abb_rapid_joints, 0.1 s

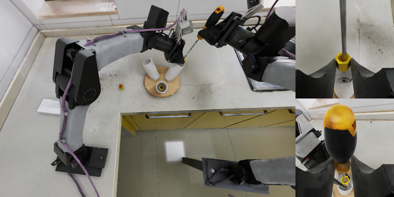R joints 6 99 61 37 -38 27, 475 -146 244, 73 69 -1, 61 -65 -46, 24. L joints -30 134 112 -17 47 20, 445 -90 128, 8 -90 -43, -97 -17 17, 24. Camera 47 9 555, 40 8 -91, 10 -99 -5
T_ROB_R: MoveAbsJ [5.5,98.6,61.1,37.2,-38.0,27.0], vmax, fine, tool0;
T_ROB_R: g_MoveTo 24.3;
T_ROB_L: MoveAbsJ [-30.4,134.0,112.0,-17.0,47.0,19.6], vmax, fine, tool0;
T_ROB_L: g_MoveTo 24.3;

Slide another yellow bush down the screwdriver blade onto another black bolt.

T_ROB_R: MoveAbsJ [6.0,99.5,60.1,38.4,-37.1,27.1], vmax, fine, tool0;
T_ROB_R: g_MoveTo 0.0;
T_ROB_L: g_MoveTo 0.0;
